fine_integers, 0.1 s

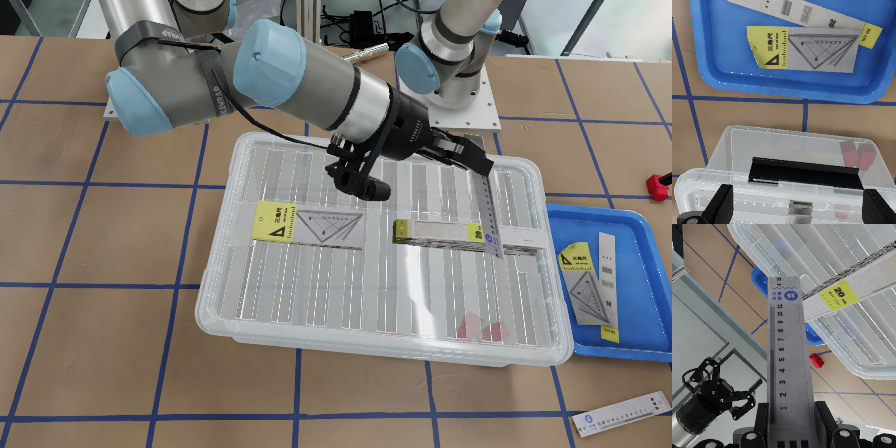R 521 223 381, -1 86 -50, -70 -37 -62, 34. L 529 567 290, -2 -41 -91, 100 -1 -2, 88. Camera 870 7 830, -49 6 -87, 2 100 6
52125,22326,38068,-19796,7973,4664,3433,52888,56661,29042,19988,19865,-4527,8765

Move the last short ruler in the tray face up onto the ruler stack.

52419,21613,33075,-21507,2545,1241,49,53316,57758,22831,22037,22094,-371,8736
